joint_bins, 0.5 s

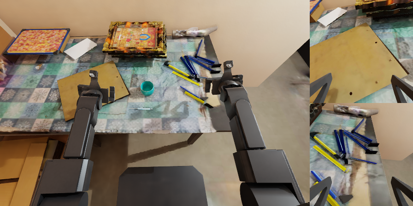R joints -7 8 0 -85 1 0 33, 616 -270 146, 85 -10 -51, -2 -99 15, 99. L joints 5 -10 -1 85 -1 1 -35, 597 283 125, 82 12 -56, 2 -98 -18, 99. Torso joints 20. Base. Camera 215 24 652, 49 1 -87, -2 -100 -2

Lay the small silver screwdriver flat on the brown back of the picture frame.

128 128 128 128 128 128 128 253 128 128 128 128 128 128 128 253 128 146 121 128
